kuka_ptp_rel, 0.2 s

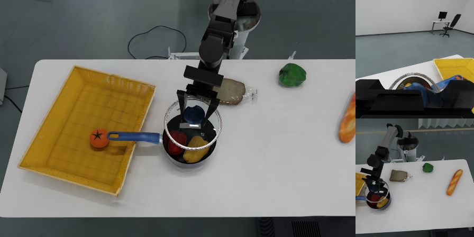R joints -22 138 133 -18 0 0, 621 -257 186, 85 -35 -39, -38 -92 1, 57. Camera 904 -319 853, -40 3 -91, 6 100 0

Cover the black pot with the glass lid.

PTP_REL {A1 0.03, A2 2.51, A3 1.48, A4 1.35, A5 0.13, A6 -0.25}
GRIP(16.2)
